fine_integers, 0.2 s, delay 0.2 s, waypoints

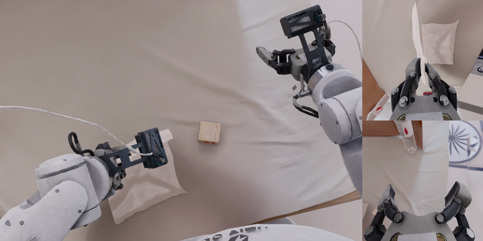R 464 -237 173, 82 13 -55, 14 -99 -1, 126. L 301 141 133, 25 -27 -93, -97 -10 -24, 8. Camera 162 50 1074, 20 -5 -98, -23 -97 0
46355,-23688,17286,-26945,-1806,-14443,12620,30093,14099,13255,22348,-20920,5879,813

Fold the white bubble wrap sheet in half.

46355,-23688,17286,-26945,-1806,-14443,12620,23796,13506,10255,22137,-21095,5864,0
